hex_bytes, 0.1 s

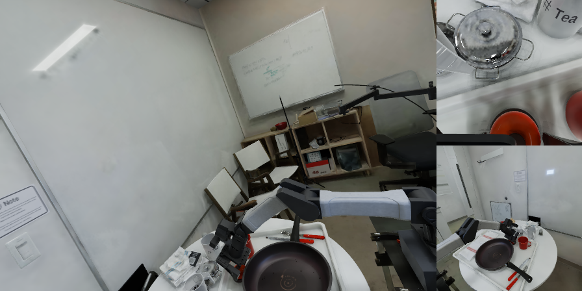R -160 680 747, -49 82 31, 53 0 85, 74. Camera 709, -7 20 98, 94 35 0

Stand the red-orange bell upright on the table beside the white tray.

7FC800803800800800070
